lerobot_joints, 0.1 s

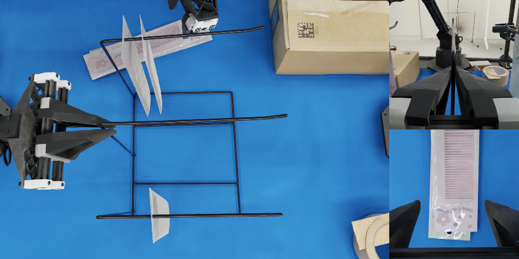R joints -32 37 -18 18 59 -54, 230 35 65, -13 27 -95, 92 40 -1, 67. L joints -20 -17 71 -25 -68 14, -49 122 260, 4 -98 17, -100 -4 0, 2. Camera -150 5 680, 23 0 -97, 1 -100 0
{"right_j1.pos": -31.7, "right_j2.pos": 37.4, "right_j3.pos": -18.2, "right_j4.pos": 17.6, "right_j5.pos": 58.7, "right_j6.pos": -53.6, "right_grip.pos": 98, "left_j1.pos": -19.8, "left_j2.pos": -17.2, "left_j3.pos": 70.5, "left_j4.pos": -25.0, "left_j5.pos": -67.6, "left_j6.pos": 13.7, "left_grip.pos": 2}

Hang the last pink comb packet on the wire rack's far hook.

{"right_j1.pos": -31.4, "right_j2.pos": 38.1, "right_j3.pos": -19.0, "right_j4.pos": 17.6, "right_j5.pos": 58.7, "right_j6.pos": -53.2, "right_grip.pos": 100, "left_j1.pos": -19.8, "left_j2.pos": -17.2, "left_j3.pos": 70.5, "left_j4.pos": -25.0, "left_j5.pos": -67.6, "left_j6.pos": 13.7, "left_grip.pos": 0}
